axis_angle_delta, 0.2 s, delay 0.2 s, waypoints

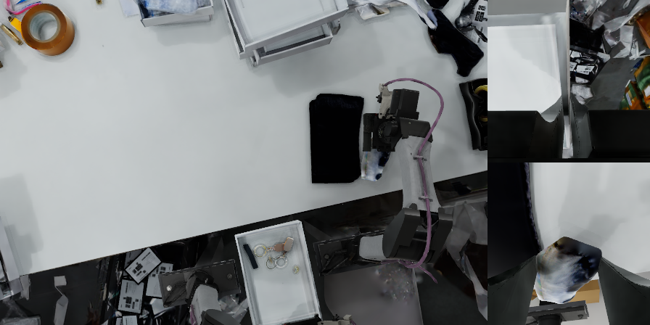R 284 -341 58, 10 -7 -99, -21 -98 5, 67. L -158 9 54, -1 4 -100, -100 0 1, 5. Camera 256 51 1223, 5 -1 -100, -19 -98 0

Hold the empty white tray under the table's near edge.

right position: 1.4 -3.7 -1.5; rotation: 0.19 0.12 0.97 8.7; gripper: 5.0
left position: 4.1 -0.8 1.8; rotation: -0.75 0.56 0.35 1.1; gripper: 0.0
